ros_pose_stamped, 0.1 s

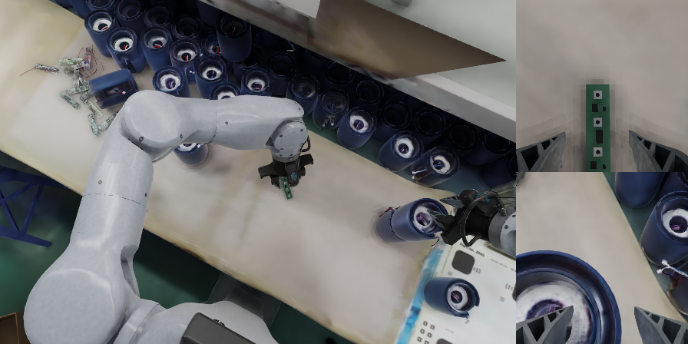R 441 -275 222, 22 45 -87, 91 -42 1, 37. L 386 51 27, -24 -23 -94, -69 73 0, 40. Camera 153 19 1008, 22 11 -97, 45 -89 0
right_pose: {position: {x: 0.4407, y: -0.2746, z: 0.2220}, orientation: {x: -0.814, y: -0.520, z: -0.220, w: 0.135}}
right_gripper: {position: 0.0371}
left_pose: {position: {x: 0.3860, y: 0.0509, z: 0.0268}, orientation: {x: 0.365, y: -0.916, z: 0.062, w: 0.157}}
left_gripper: {position: 0.0395}

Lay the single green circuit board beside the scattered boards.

right_pose: {position: {x: 0.4407, y: -0.2745, z: 0.2220}, orientation: {x: -0.814, y: -0.520, z: -0.220, w: 0.135}}
right_gripper: {position: 0.0404}
left_pose: {position: {x: 0.3816, y: 0.0467, z: 0.0112}, orientation: {x: 0.366, y: -0.915, z: 0.063, w: 0.157}}
left_gripper: {position: 0.0351}
